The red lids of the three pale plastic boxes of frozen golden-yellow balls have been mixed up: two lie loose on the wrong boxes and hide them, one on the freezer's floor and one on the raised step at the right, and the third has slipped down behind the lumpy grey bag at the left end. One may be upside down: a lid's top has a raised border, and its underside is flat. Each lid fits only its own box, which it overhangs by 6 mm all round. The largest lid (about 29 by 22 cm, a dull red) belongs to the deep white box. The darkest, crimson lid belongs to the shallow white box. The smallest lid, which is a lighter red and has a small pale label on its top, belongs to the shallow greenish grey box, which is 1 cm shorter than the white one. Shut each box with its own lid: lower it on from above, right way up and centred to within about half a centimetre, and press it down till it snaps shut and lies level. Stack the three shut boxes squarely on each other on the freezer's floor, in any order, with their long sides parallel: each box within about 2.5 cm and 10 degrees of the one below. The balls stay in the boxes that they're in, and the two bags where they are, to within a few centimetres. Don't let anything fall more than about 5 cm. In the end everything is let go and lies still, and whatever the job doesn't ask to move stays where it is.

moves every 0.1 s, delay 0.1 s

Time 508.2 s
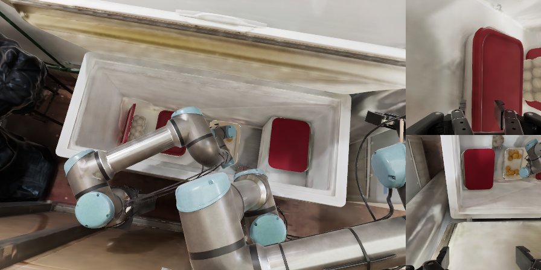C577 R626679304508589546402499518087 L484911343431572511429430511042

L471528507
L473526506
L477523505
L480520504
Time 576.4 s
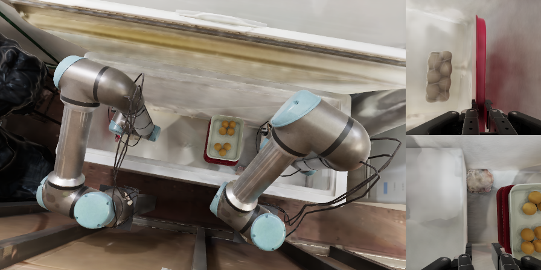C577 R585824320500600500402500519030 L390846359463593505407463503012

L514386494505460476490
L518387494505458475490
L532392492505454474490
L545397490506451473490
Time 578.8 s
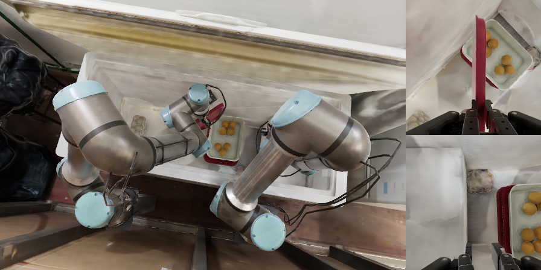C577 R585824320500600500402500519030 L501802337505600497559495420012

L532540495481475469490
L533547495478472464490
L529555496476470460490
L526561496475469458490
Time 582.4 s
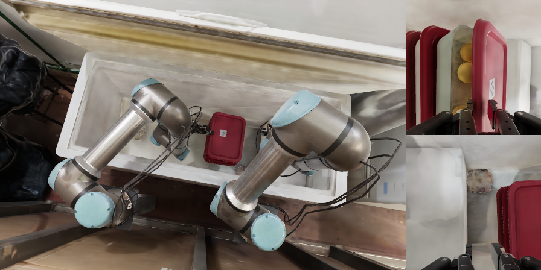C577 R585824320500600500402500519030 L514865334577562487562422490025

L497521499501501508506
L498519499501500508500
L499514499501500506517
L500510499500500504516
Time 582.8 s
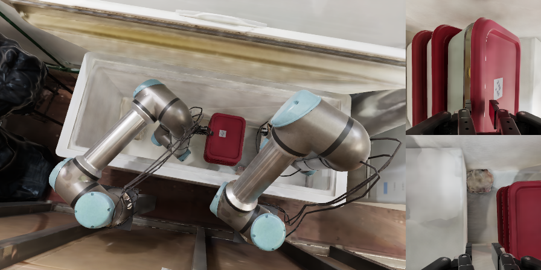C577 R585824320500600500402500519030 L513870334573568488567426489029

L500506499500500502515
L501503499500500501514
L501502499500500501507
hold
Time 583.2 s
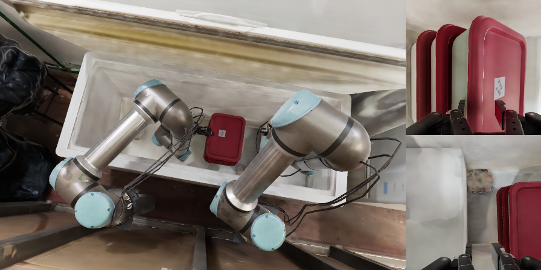C577 R585824320500600500402500519030 L513871334571569488568428489044

hold
hold
hold
hold
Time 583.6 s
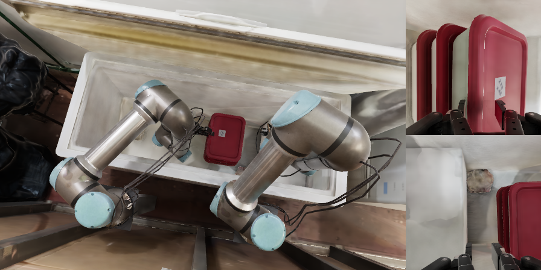C577 R585824320500600500402500519030 L513872334571569488569428490044

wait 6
L495493502
L489488502
L486478503
L486470502
L493470501500500501460
L500472500500500502460
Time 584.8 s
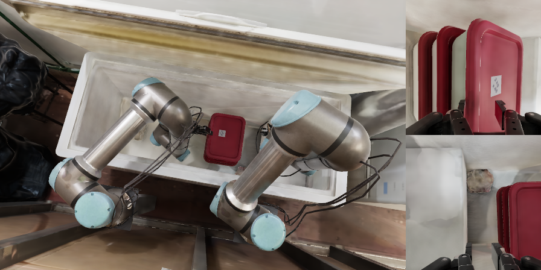C577 R585824320500600500402500519030 L510866334571569488568428489044

L511480499501500509460
L521487497501501516490
L537493495502501527463
L549497493503501536476
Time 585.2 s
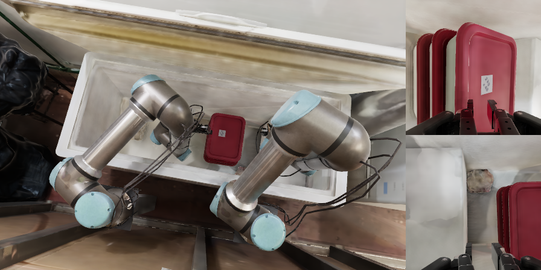C577 R585824320500600500402500519030 L514861334565575488574434489009

L555499491504502541491
L558499490504502544495
L550500491504502538500
L541501493503501533500
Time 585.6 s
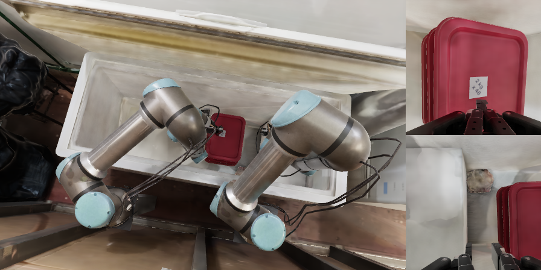C577 R585824320500600500402500519030 L527862332536593490592463486000

L529509495503501522500
L520517497502501514500
L513520498501501508500
L507522499501500504500
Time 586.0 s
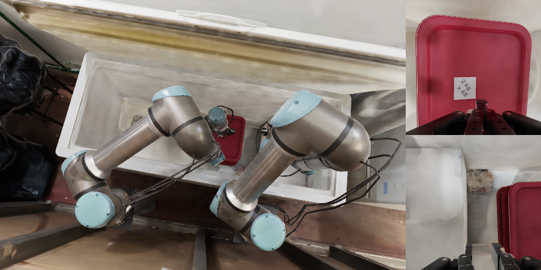C577 R585824320500600500402500519030 L534864331519598492597480485000

L503521499
L501517499
L500514499
L500511499
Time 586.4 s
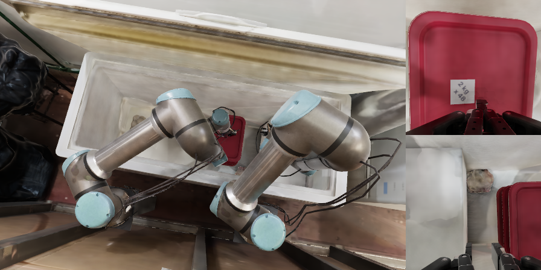C577 R585824320500600500402500519030 L534868331517598492597482485000

L500510499
L500510500
L500510500
L500510500
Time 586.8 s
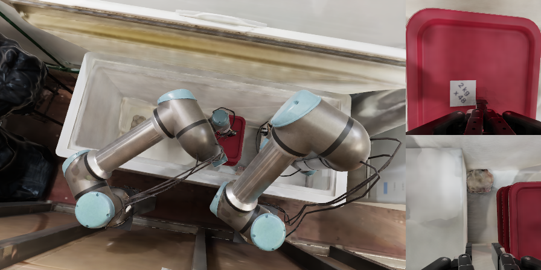C577 R585824320500600500402500519030 L534870331517598492597482485000

L500508500
L499506499
L499505499
L499503499
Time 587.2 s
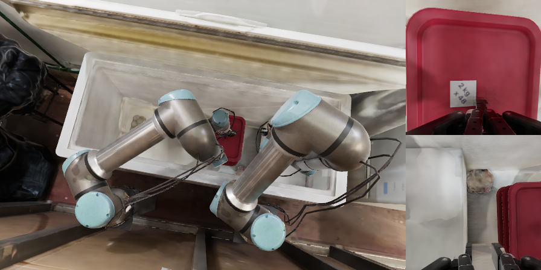C577 R585824320500600500402500519030 L534872331517598492597482485000

L500502500
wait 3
L499494500
L500488500
L498473500499501500540
L496458501500502500540
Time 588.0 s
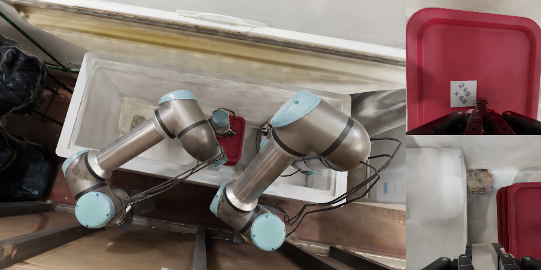C577 R585824320500600500402500519030 L534871331517598492597482485000

L486442503500501500540
L474431505500500500540
L467430506500500500540
L464433506500499500538
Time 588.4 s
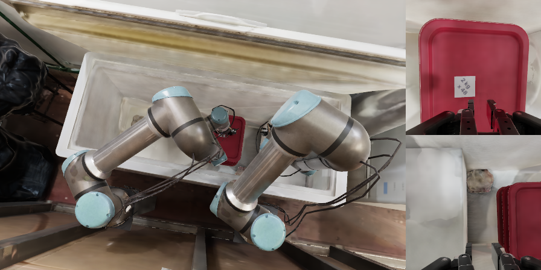C577 R585824320500600500402500519030 L531857331517598492597482484035

L468445505500499500524
L473456504500499500519
L482470503500500500516
L488481502500500500506
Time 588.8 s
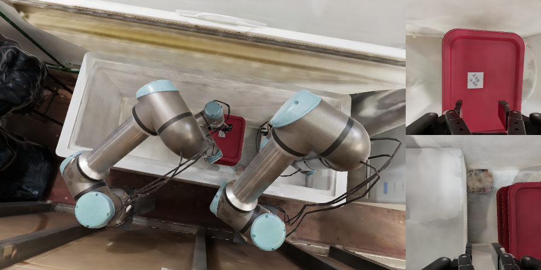C577 R585824320500600500402500519030 L524845333516598492597483485059

L493489501
L496494501
L498496501
L499497501
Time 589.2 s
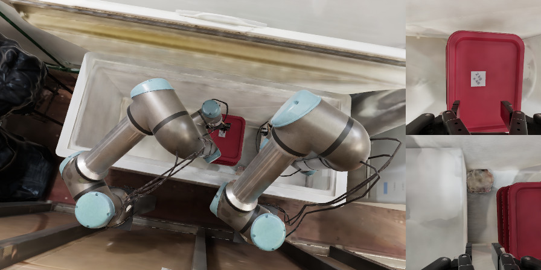C577 R585824320500600500402500519030 L522843333516598492597483484059

L499498501
hold
hold
hold
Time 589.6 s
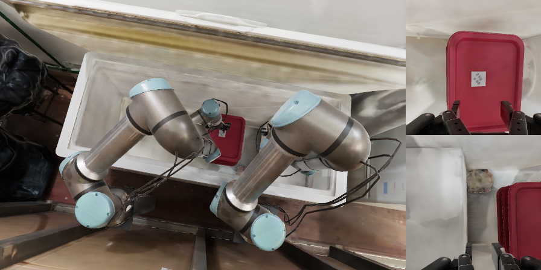C577 R585824320500600500402500519030 L522842333516598492597482485059

hold
hold
hold
hold
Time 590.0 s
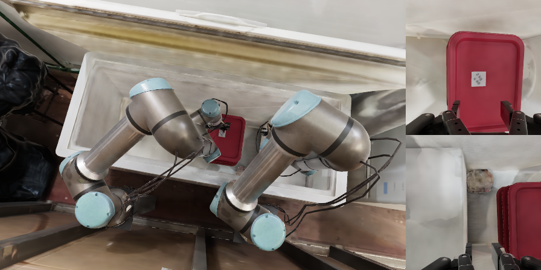C577 R585824320500600500402500519030 L522842333517598492597482485059

hold
hold
hold
hold
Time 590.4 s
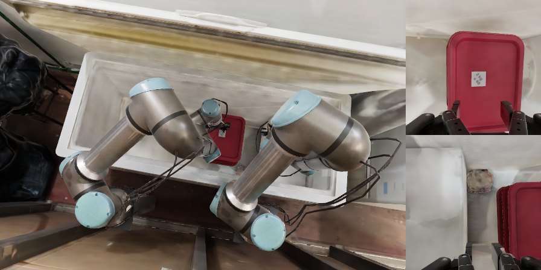C577 R585824320500600500402500519030 L522842333517598492597482485059

hold
hold
hold
hold
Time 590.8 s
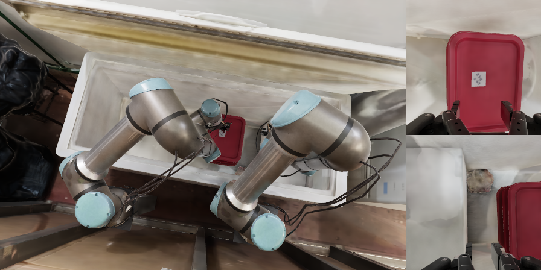C577 R585824320500600500402500519030 L522842333517598492597482485059

done
